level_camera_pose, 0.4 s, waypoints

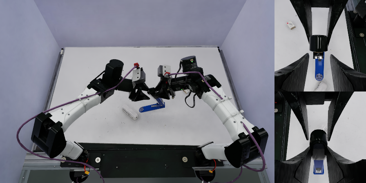R 75 691 404, -92 39 5, 6 1 100, 30. L 42 700 405, 96 27 -4, -3 -3 -100, 41. Camera 951, -1 86 51, 100 1 0
R519673351408539505506501600030 L510675351596527496497497400041

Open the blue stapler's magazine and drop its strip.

R519673351408539505506501600000 L511674351597526496496499400041
